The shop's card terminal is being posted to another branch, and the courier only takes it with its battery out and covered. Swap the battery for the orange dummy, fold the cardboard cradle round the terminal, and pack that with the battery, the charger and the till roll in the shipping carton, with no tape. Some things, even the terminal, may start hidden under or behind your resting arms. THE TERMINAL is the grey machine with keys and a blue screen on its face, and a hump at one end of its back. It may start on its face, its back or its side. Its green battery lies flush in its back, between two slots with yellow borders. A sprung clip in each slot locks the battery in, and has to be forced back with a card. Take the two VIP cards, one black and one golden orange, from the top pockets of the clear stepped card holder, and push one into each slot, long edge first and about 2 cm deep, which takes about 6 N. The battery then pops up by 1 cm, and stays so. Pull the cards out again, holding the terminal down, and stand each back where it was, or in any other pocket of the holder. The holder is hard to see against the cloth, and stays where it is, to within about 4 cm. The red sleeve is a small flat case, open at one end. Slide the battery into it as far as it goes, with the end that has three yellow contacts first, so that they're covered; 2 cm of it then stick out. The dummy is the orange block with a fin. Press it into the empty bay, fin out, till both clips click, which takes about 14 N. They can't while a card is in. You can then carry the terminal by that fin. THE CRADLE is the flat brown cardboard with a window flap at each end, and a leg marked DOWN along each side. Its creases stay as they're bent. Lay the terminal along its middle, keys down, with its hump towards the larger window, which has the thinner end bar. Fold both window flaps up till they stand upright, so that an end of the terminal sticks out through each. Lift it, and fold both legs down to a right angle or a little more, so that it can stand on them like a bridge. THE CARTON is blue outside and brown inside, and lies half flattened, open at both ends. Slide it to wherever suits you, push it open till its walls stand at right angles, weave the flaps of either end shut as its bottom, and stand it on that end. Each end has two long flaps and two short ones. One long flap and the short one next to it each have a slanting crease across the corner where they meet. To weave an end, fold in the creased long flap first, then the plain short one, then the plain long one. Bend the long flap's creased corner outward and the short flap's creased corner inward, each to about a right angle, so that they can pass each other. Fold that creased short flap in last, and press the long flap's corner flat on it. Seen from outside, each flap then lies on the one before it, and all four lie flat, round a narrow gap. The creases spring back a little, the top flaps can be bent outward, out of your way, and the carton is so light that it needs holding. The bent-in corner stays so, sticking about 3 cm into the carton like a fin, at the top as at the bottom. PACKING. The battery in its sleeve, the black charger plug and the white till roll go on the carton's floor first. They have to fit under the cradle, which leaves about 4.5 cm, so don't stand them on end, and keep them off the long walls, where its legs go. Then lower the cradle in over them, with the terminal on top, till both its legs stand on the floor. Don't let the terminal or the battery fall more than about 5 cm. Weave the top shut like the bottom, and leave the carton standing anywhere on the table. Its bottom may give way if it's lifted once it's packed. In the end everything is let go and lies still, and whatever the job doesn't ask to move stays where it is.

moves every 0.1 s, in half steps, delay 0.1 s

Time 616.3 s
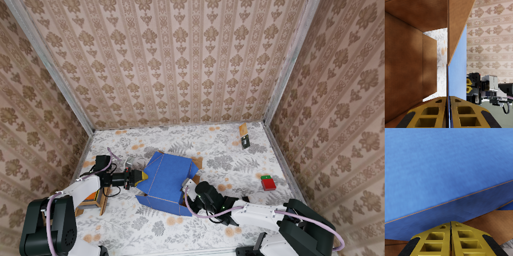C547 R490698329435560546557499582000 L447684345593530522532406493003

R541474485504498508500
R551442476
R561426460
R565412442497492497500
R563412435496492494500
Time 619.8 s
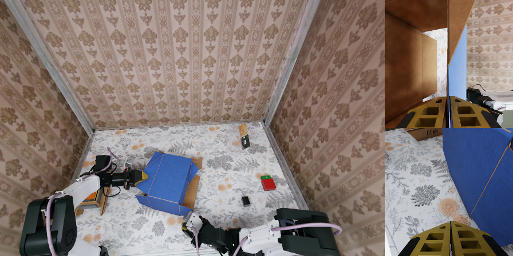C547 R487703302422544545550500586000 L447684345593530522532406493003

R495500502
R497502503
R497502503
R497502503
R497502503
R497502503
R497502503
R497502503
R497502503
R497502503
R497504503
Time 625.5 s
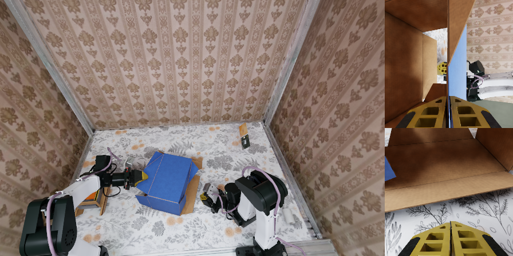C547 R508719336419543539544500590000 L447684345593530522532406493003

R488490509504494506500
R487492506503496503500
R489494507
R489494507
R490494505
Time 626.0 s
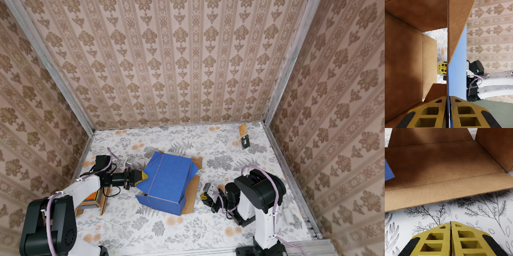C547 R508719337418542539543500590000 L447684345593530522532406493003

R490494505
R490494505
R490494505
R490494505
R492496506
R495498502
hold
R497502497
R497502497
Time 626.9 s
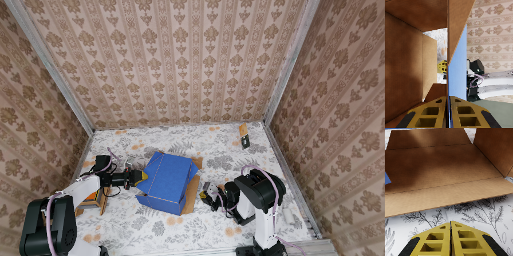C547 R507718338418540540543499590000 L447684345593530522532406493003

R497502497
R497502497
R497502497
R497502497
R497502497
R497502497
R499504496
R494504498
R490504499
R483504500
R482506498
R485508501
R488512504492504497500
R491512507492506497500
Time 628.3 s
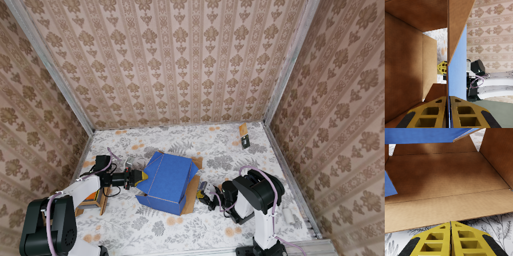C547 R503716338416538537539498592000 L447684345593530522532406493003

R488512509492506497500
R487508508493506495500
R485504507493506495500
R483502505493506495500 L503500499
R482496504494504498500 L505500498
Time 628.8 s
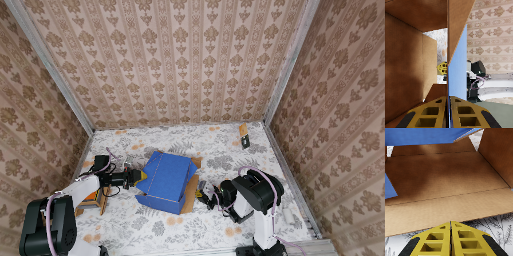C547 R502716339416539538540498591000 L446684345592530523533406493003

R479490505494504498500 L506500496
R479486505 L508500496
R477482505 L508500496
R475480506 L508500494
R473480505 L508500494
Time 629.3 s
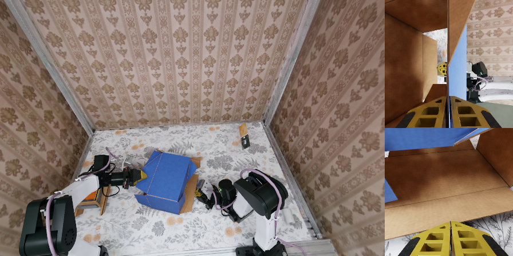C547 R501715340418541539542499591000 L446684346592531524533406494003

R473480505 L508500494
R473482505 L509502493
R475488504 L509502493
R480498503495504496500 L509502493
R487504502491506495500 L509502493
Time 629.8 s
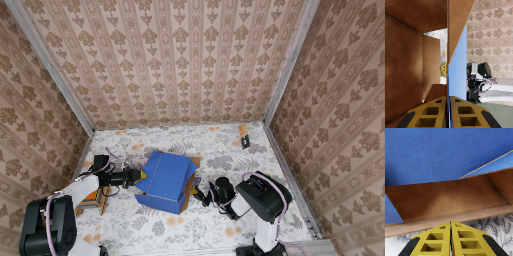C547 R496710341415537538540497592000 L446684346592531524533406494003

R489506500491506495500 L509502493
R490504503491506495500 L509500493
R488494511497508497500 L506500494
R486486514498508499500 L506500494
R484482515502508501500 L505500493
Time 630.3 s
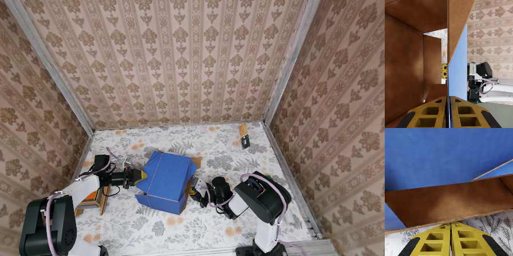C547 R494712340416542535539500592000 L446684346592531523533406493003

R481478517503508503500 L505500493
R479474518503508503500 L504500495
R476474519505506504500 L505500493
R481474517505506504500 L504500495
R488476517505508504500 L504500495
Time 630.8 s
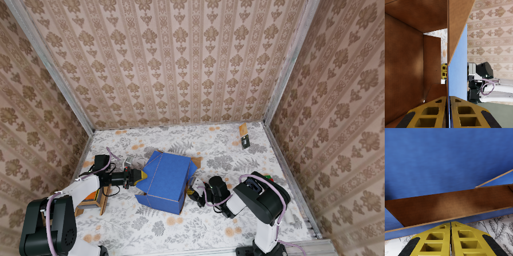C547 R492712340417543535539501592000 L446684346592531523533406493003

R490478516505508504500 L505500493
R490478516505506504500 L505500493
R490478516505506504500 L506500494
R490476516505506504500 L505500493
R491476514505506504500 L504500495
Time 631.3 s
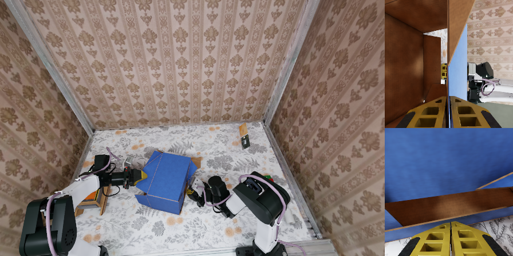C547 R491712340417543535540501592000 L446684346592531523533406493003

R493476514505506504500 L505500493
R493476514505506504500 L504500495
R491476514505506504500 L504500495
R491476514507506505500 L504500495
R493476514507506505500 L504500495
R493476514507506505500 L506500494
R493476514507506505500 L504500495
R493476514507506505500 L504500495
R493476514507506505500 L504500495
R493476514505506504500 L504500495
R493476514505504504500 L504500495
R493478513506504506500 L504500495
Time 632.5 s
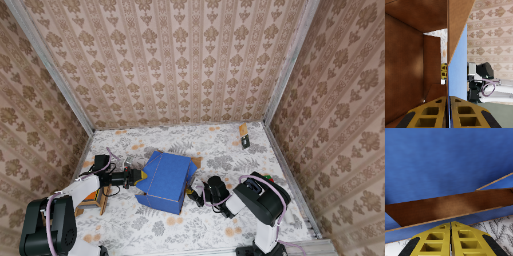C547 R491711341418543536541501591000 L446684346592531523533406493003

R495486507505502504500 L504500495
R499492504 L504500495
R499490504 L504500495
R499490504 L504500495
R499490504 L504500495
R499492504 L504500495
R499490504 L504500495
R499490504 L504500495
R499492504 L504500495
R499492504 L504500495
R499492504 L504500495
R513488498 L504500495
R527486495 L503500497
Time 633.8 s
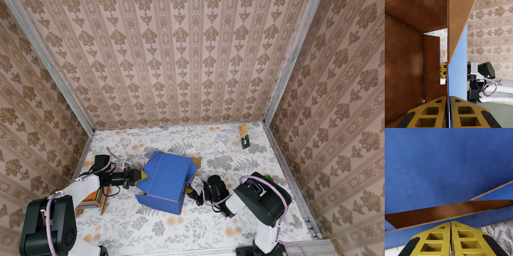C547 R490710342417542537541500591000 L447684346592531523533406493003

R546484489
R560486481
R571462479498488487500 L493500502
R579440475497476471500 L488500504
R557460471493476472500 L488500504
